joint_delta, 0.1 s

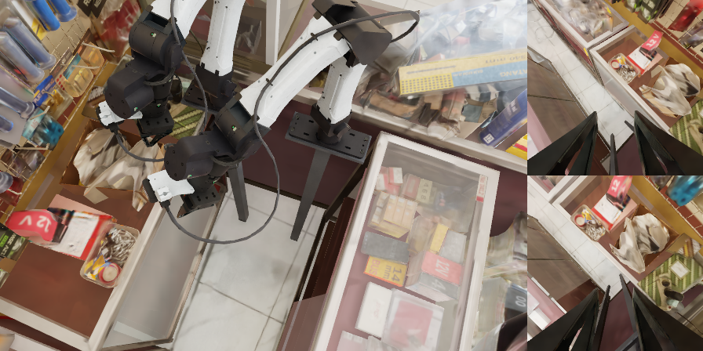R joints -11 60 49 -59 12 30, 213 -225 319, 30 -27 -92, -68 -73 -1, 46. L joints -34 89 58 -20 6 2, 330 -96 306, 47 -44 -76, -63 -77 6, 49. Camera 494 158 1049, -36 -14 -92, -36 93 0

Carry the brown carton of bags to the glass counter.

R461493417554539608481 L439634529616538536482
